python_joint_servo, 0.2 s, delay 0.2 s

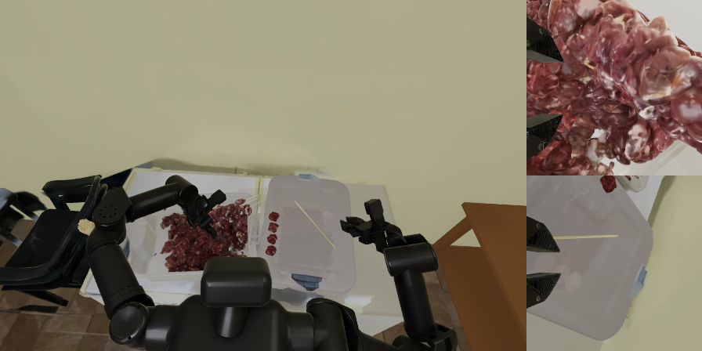R joints 10 -57 -42 -131 -51 78 33, 434 -383 319, 64 35 -69, 48 -88 0, 24. L joints 82 140 73 -90 114 68 22, 449 185 126, 6 -5 -100, -65 -76 0, 60. Camera -111 -61 1265, 62 1 -78, 5 -100 3
right.servo_j([0.176, -1.001, -0.739, -2.291, -0.895, 1.356, 0.579])
right.gripper.move(0.024)
left.servo_j([1.434, 2.439, 1.275, -1.562, 1.992, 1.181, 0.386])
left.gripper.move(0.060)

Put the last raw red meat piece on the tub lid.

right.gripper.move(0.025)
left.servo_j([1.463, 2.444, 1.266, -1.554, 1.960, 1.159, 0.370])
left.gripper.move(0.061)
